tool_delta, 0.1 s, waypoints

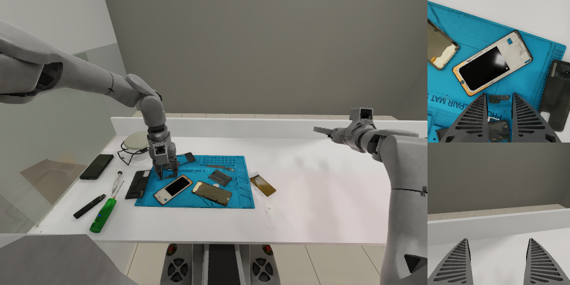R 510 405 639, 18 43 89, 98 0 -20, 119. L -201 562 525, 0 100 0, -96 0 -27, 52. Base. Camera 581, 0 59 81, 100 0 0

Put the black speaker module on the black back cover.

R501500500500500499499 L500500500500500500501 B500500500
